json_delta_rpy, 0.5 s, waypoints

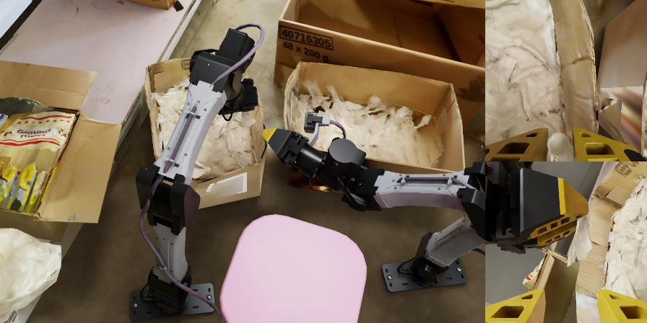R 271 51 278, 67 74 3, 31 -25 -92, 32. L 360 106 285, 37 -23 -90, -6 -97 22, 14. Camera -310 177 1145, 51 -6 -86, -11 -99 0

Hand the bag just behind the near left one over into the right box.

{"right": {"position": {"x": 6.2, "y": 13.7, "z": 15.2}, "rotation": {"roll": 1.9, "pitch": -0.7, "yaw": 0.0}}, "left": {"position": {"x": -11.8, "y": 0.4, "z": 31.3}, "rotation": {"roll": -2.1, "pitch": -3.7, "yaw": 1.3}, "grip": 0.08}}
